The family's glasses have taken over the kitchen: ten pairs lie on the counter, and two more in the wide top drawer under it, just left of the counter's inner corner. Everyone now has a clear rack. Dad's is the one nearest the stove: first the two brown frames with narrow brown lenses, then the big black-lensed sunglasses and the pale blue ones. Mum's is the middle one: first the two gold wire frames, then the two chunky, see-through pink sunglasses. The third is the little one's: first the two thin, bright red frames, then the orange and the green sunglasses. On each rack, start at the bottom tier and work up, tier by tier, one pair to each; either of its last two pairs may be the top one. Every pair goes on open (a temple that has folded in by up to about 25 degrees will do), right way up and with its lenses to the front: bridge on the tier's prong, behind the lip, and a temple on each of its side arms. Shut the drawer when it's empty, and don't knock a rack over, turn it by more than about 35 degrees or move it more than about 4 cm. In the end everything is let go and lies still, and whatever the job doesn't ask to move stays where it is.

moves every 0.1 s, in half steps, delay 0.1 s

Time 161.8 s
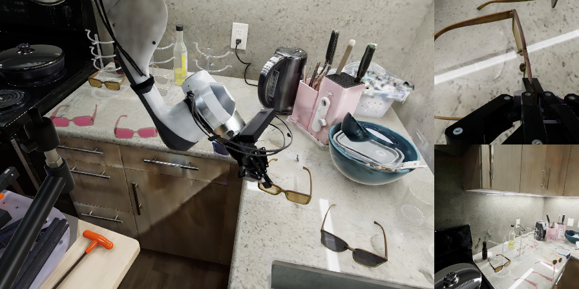C539 R541637379562571468451504413005e423513383

R434420525496502500495
R417440533496500502495
R413456533
R411466531
R415470529498502498495
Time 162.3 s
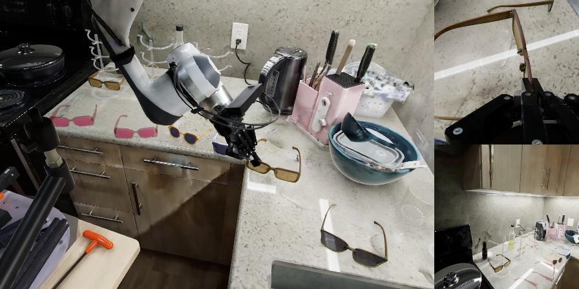C539 R530625386562572470453503412005e415499382

R415470531
R438474519
R440472521500504496495
R440470523
R431468529
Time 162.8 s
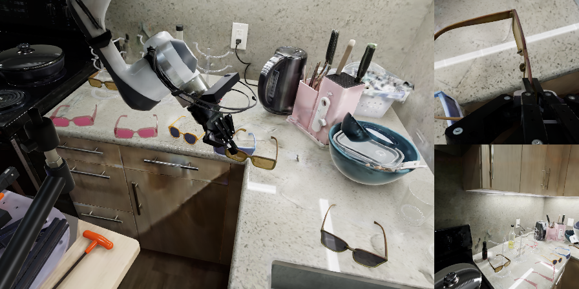C539 R516622394562573471455503411005e405492383

R448472520498504494495
R444470526498504494495
R440470527500502496495
R431468533
R448472526
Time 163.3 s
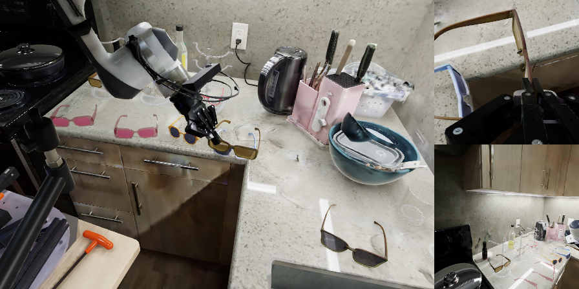C539 R503619400562573472456503410005e398487382

R444470528500504494495
R439470531500504494495
R431470537500504494495
R448474528500504494495
R445474530500504494495
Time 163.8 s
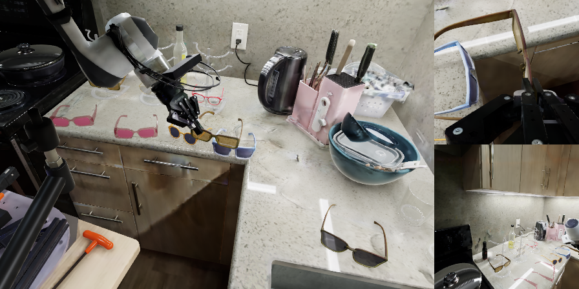C539 R491616408563573473458503409005e392482379

R441474531500504496495
R433474537502504496495
R448478528502506496495
R443480530502508496495
R439482531502508496495
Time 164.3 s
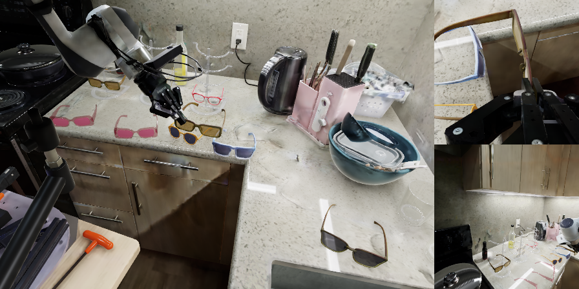C539 R479614415564573475461503408005e386478377

R429482538502508496495
R445484530500508496495
R441484531500506496495
R439486533502506496495
R431486539502508496495
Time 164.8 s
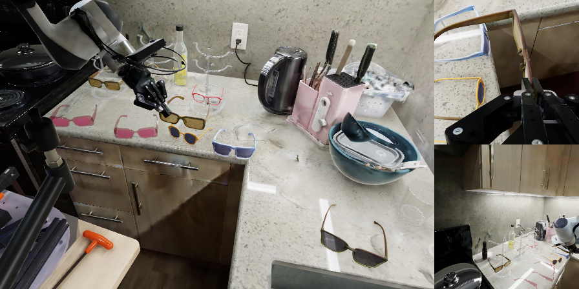C539 R466613422565573476462503407005e382476375

R447486530502508496495
R443486532502508496495
R441486533502508496495
R431486539502508498495
R445486532502508498495
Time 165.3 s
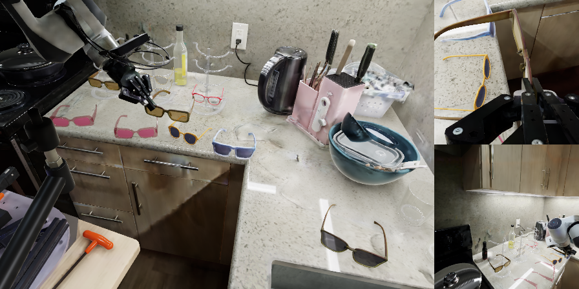C539 R454612429565573477463504407005e378475375

R443486535502508496495
R441484537502508496495
R432484545502506496495
R449486538500506496495
R446486542500506496495
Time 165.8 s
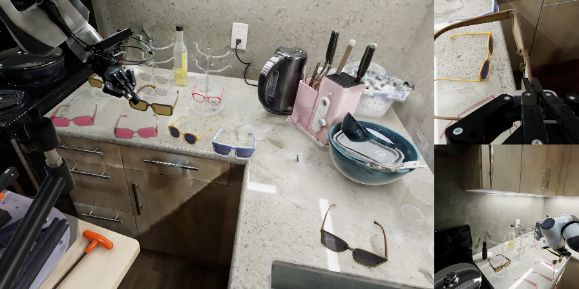C539 R439611436565573479466504406005e374474375

R444488544502508496495
R434488551502508496495
R448490542502508494495
R444494546500508494495
R442498547500508496495
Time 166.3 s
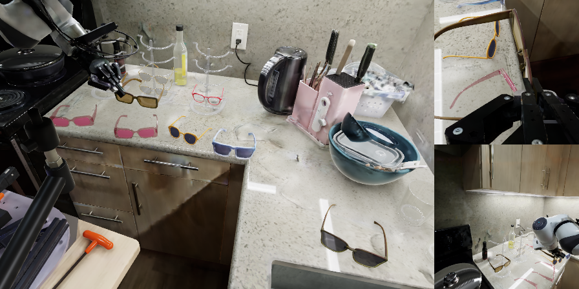C539 R428610442565573480467504406005e370475375

R433502555500508496495
R450506546500508496495
R446510548500508494495
R442516549500508496495
R431518557500508496495
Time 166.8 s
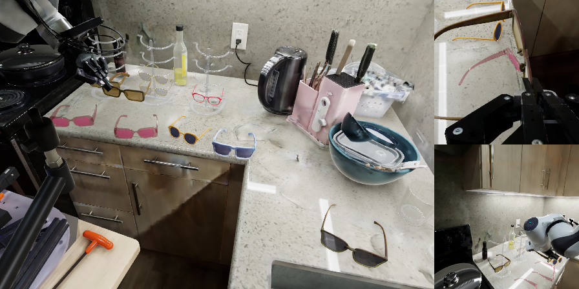C539 R416609449565573482468505405005e367476377

R446516548500508496495
R442516549500508494495
R440518551500508496495
R429520556500508496495
R444518548500508496495
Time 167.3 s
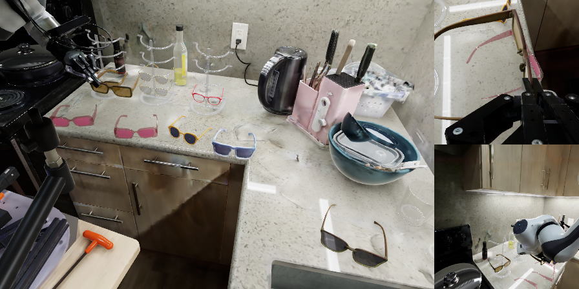C539 R404610456566574484470505405005e363478381

R440520549500508496495
R436520551500508496495
R427522558500508496495
R442520547500510496495
R438522549500510496495
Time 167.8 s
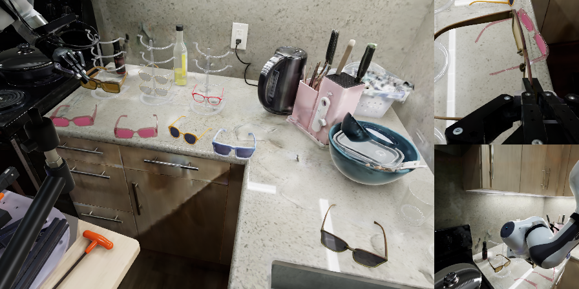C539 R392611464566573485472506404005e359482385

R434524551500510496495
R423524558500508496495
R440522547500508498495
R438524551500508498495
R437526555500510498495
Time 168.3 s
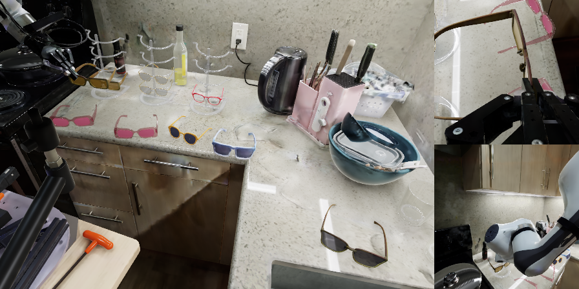C539 R380612471567573487474507404005e354487389

R435526559500510496495
R450524546500510496495
R460526547500510496495
R472526548502510498495
R478526548504510498495
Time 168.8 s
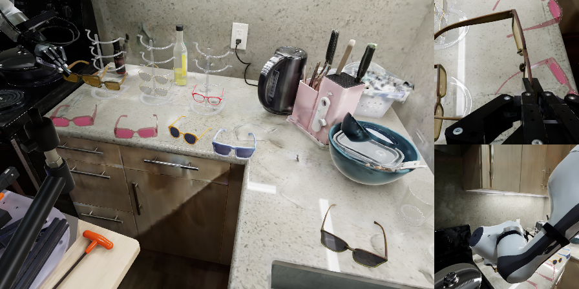C539 R371613479568573488474508404005e350493394

R480524545502510498495
R483524535502510498495
R486522529500510498495
R490522525500510498495
R492520525502510498495
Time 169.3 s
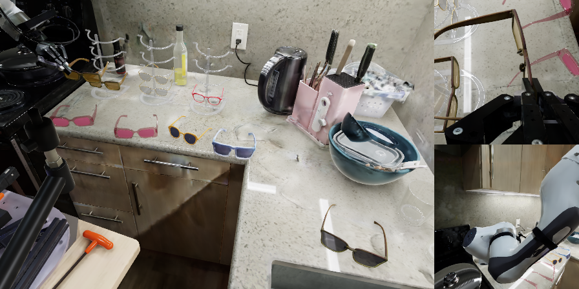C539 R369615486568573490474510404005e349497397

R494520526502510500495
R496520526502510498495
R498520522502510498495
R499520516500510498495
R501520510500510498495
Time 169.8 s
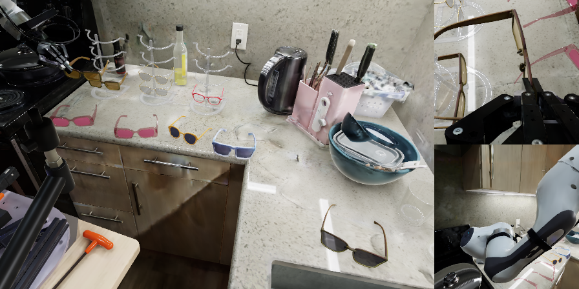C539 R368615489568573491474512404005e348500398

R501518508500510500495
R502518506500510500495
R502516506500510500495
R502516506500508500495
R500512506
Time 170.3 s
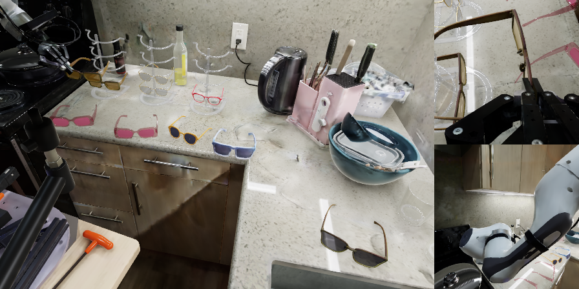C539 R368616489568573489472512405005e348501399

R500506506
hold
R498496502
R498494498
R500496496
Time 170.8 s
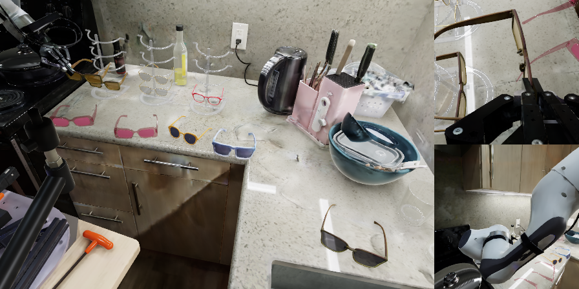C539 R368618491568573488470512405005e348504401

R500498496
R500498496
R500498496
R500498496
R500498496
R500498496
R500498496
R500498496
R500498496
R500496496
R500496498
R500496498
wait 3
